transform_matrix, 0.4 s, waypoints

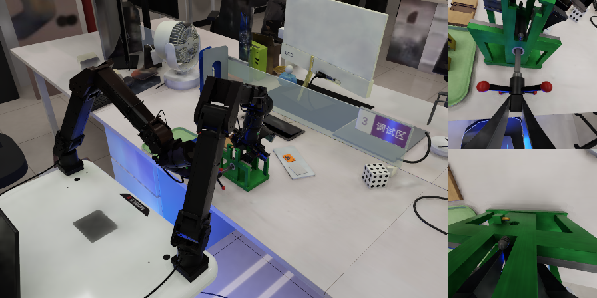R 379 -152 68, 1 19 -98, -9 -98 -19, 36. L 234 -137 64, 71 -19 -68, -9 -98 18, 18. Camera -377 -765 754, 61 57 -55, 68 -73 0
right matrix: 0.996 -0.090 0.006 0.379 -0.090 -0.977 0.192 -0.152 -0.011 -0.192 -0.981 0.068; gripper: 0.036
left matrix: 0.697 -0.088 0.711 0.234 0.066 -0.980 -0.186 -0.137 0.714 0.177 -0.678 0.064; gripper: 0.018

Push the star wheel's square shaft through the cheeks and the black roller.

right matrix: 0.996 -0.090 0.008 0.379 -0.090 -0.977 0.192 -0.152 -0.009 -0.192 -0.981 0.068; gripper: 0.000
left matrix: 0.696 -0.088 0.713 0.266 0.061 -0.981 -0.182 -0.140 0.715 0.170 -0.678 0.063; gripper: 0.000
